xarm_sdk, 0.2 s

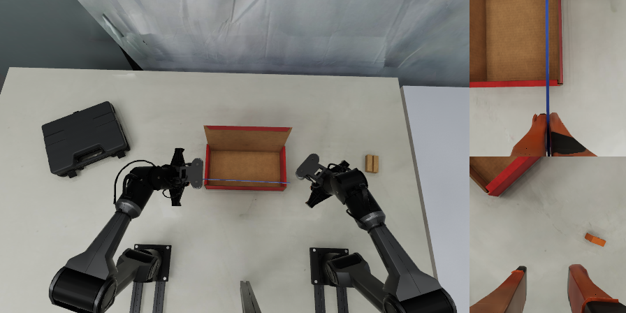R 239 -237 155, 20 -2 -98, 73 -66 16, 33. L 246 161 160, 14 -33 -93, -99 1 -16, 2. Camera 60 22 971, 31 0 -95, 2 -100 0
right.set_servo_cartesian([238.7, -236.8, 155.4, 170.8, -6.9, 49.1])
right.set_gripper_position(285)
left.set_servo_cartesian([245.8, 160.8, 160.0, -170.5, -19.0, -93.7])
left.set_gripper_position(15)

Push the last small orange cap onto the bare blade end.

right.set_servo_cartesian([244.7, -245.4, 143.5, 171.1, -6.4, 37.0])
right.set_gripper_position(288)
left.set_servo_cartesian([238.3, 162.5, 157.2, -172.0, -19.5, -94.0])
left.set_gripper_position(0)
